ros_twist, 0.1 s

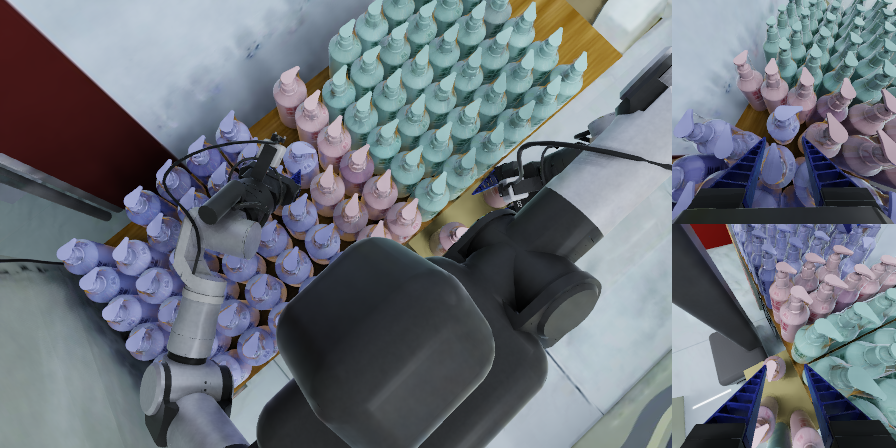R 61 -390 225, 32 63 -70, 90 -45 1, 55. L 408 -146 235, 24 -70 -68, -94 -33 1, 55. Camera 119 -17 1230, 12 -12 -99, -69 -72 0

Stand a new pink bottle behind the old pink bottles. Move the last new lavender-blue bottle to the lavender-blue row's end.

right_twist: {linear: {x: -0.062, y: -0.002, z: -0.133}, angular: {x: 0.00, y: 0.00, z: 0.00}}
right_gripper: {position: 0.056}
left_twist: {linear: {x: -0.012, y: 0.005, z: 0.002}, angular: {x: 0.00, y: 0.00, z: 0.00}}
left_gripper: {position: 0.056}
